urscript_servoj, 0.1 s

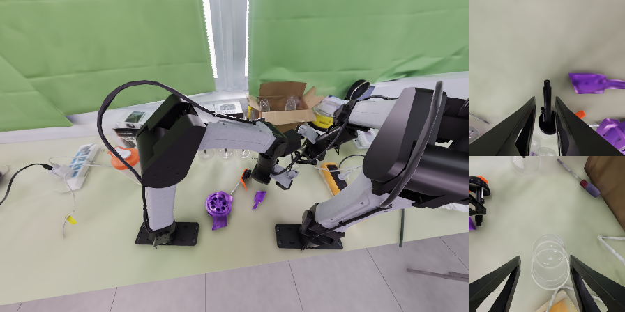R joints -22 91 59 -56 -28 -81, 284 -257 80, 20 42 -88, 87 -49 -4, 72. L joints -61 113 81 -52 -4 58, 199 -101 40, 10 -5 -99, -87 48 -12, 31. Camera -81 -8 544, 61 3 -79, 2 -100 -2
servoj([-0.3758, 1.5946, 1.0338, -0.9720, -0.4868, -1.4179]) # right
rq_move(67) # right
servoj([-1.0560, 1.9797, 1.4093, -0.9068, -0.0682, 1.0180]) # left
rq_move(174) # left

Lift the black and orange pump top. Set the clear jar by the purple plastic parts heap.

servoj([-0.3528, 1.6061, 1.0143, -0.9045, -0.4648, -1.3827]) # right
servoj([-1.0571, 1.9950, 1.3718, -0.8498, -0.0694, 1.0014]) # left
rq_move(175) # left
